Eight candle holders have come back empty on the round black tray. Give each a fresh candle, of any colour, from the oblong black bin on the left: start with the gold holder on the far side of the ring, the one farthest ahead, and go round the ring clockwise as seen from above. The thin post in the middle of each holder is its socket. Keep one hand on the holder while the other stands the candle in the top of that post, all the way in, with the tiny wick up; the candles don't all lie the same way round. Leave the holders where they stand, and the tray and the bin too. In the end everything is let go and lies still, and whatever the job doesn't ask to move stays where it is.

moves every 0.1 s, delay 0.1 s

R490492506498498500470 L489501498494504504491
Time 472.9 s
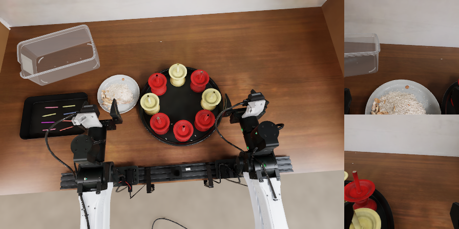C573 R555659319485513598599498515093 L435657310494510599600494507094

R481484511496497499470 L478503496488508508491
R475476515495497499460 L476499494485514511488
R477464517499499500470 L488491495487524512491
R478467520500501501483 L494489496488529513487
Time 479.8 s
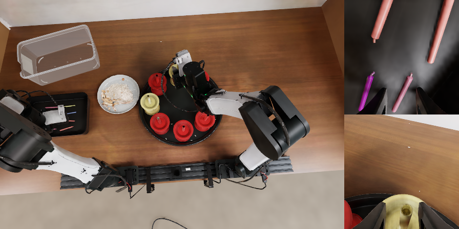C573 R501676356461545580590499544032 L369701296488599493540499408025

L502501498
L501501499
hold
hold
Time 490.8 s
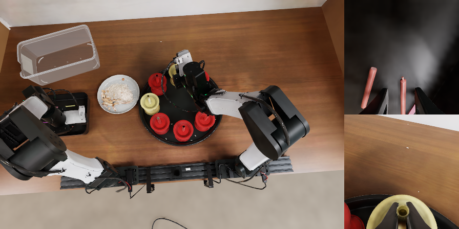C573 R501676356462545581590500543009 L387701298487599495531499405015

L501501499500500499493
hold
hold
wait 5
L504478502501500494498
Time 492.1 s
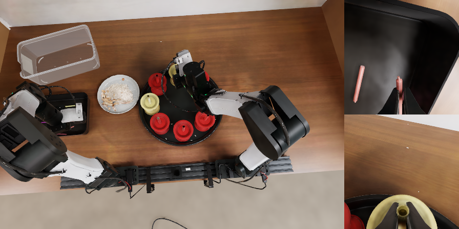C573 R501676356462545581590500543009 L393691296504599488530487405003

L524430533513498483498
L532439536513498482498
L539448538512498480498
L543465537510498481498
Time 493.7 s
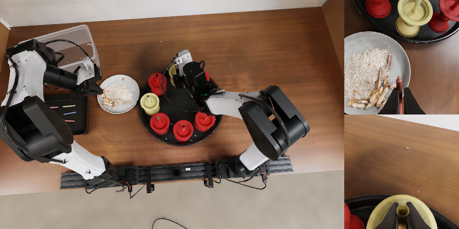C573 R501676356462545581590500543009 L435663323563577503525483405003

L533482527506497486498
L541482528506498484498
L532483523505498487498
L531481522504497487498
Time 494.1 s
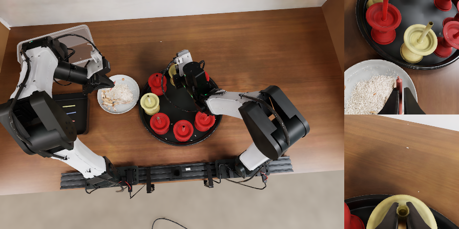C573 R501676356462545581590500543009 L445661329572569506524483404003

L534482524504497486498
L541481527505497484498
L532482520503497486498
L532481518501497485498
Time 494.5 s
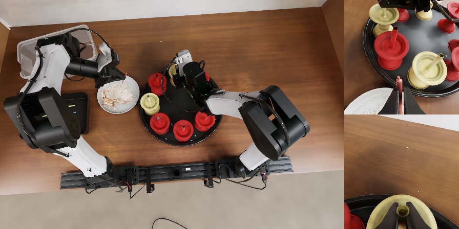C573 R501676356462545581590500543009 L455660336580560510523485404003

L535483519501497484498
L542484521500498482498
L533486512497499485498
L532488511495499484498
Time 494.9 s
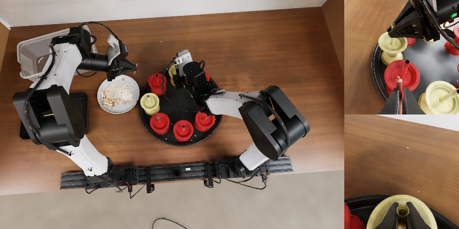C573 R501676356462545581590500543009 L465657344586548514522488403003

L535489515498498484498
L542489516497499482498
L533489506492500485498
L532490503489500485498
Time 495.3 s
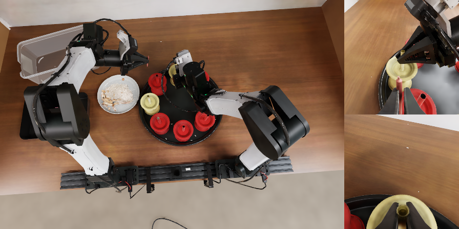C573 R501676356462545581590500543009 L476657351592536517521491403003

L534493508493499485498
L538495507491500484498
L530497499485501488498
L524501495482500491498
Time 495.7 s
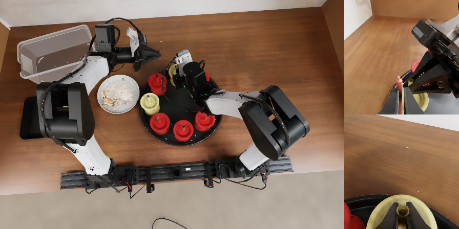C573 R501676356462545581590500543009 L487655356596521519520496402003

L521502495487500493498
L521502495489500495498
L519503495490500496498
L515502498493499497498
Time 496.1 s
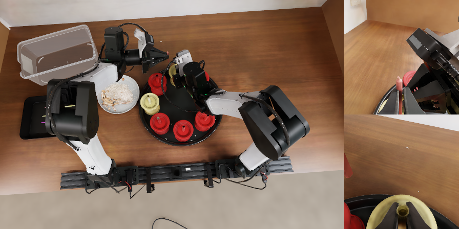C573 R501676356462545581590500543009 L494657355598515516518487403003

L512501499495499498498
L510501501495498499498
L510501502497498499498
L510500502
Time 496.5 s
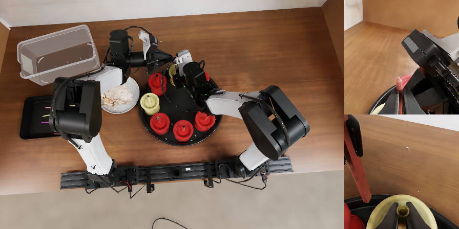C573 R501676356462545581590500543009 L497658354598512515517483403003

L510501502
L507500503
L505498503
L503498504
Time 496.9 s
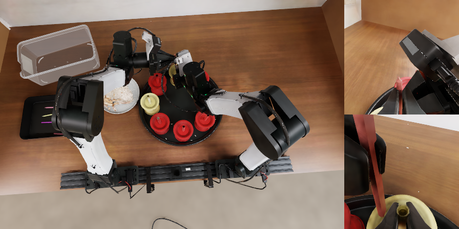C573 R501676356462545581590500543009 L499659354598512515517480403003

L503497504
L502497503
L502497503
L502497503
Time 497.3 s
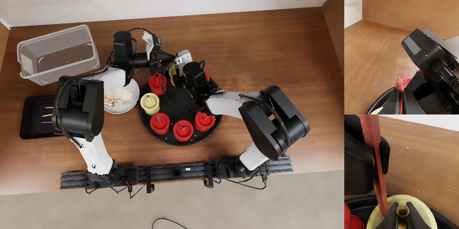C573 R501676356462545581590500543009 L500659354598512515518480404003

L501497502
L501497502
L500497501
L500497500
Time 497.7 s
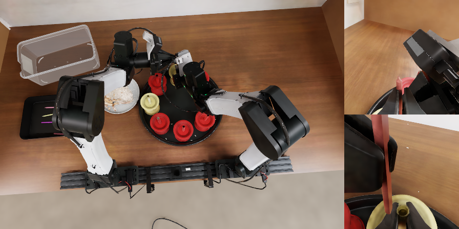C573 R501676356462545581590500543009 L500659354598513517519480404003

L500497500
L500497500
L500497500
L500497500
L500497500
L500497500
L500497500
L500497500
L500497500
L500497500
L500497500
L500497500
L500498500
L500498500
L503499501504501499498
L505500502506501498498
L506503501505502498498
L504509500
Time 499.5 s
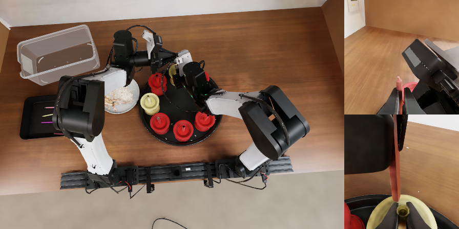C573 R501676356462545581590500543009 L501656355598510517518488402003

L502514500496501500498
L501515500495501501498
L501514500495501501498
L501514500496501501498
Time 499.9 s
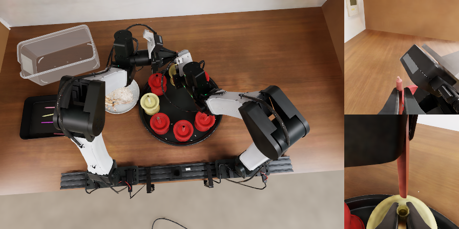C573 R501676356462545581590500543009 L501655355598509517518490402003

L501513500497501501498
L501511500
L501506500
hold
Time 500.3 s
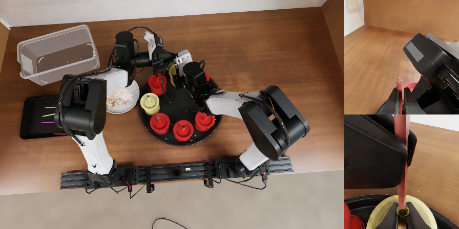C573 R501676356462545581590500543009 L501659355598510516518486403003

hold
hold
hold
hold
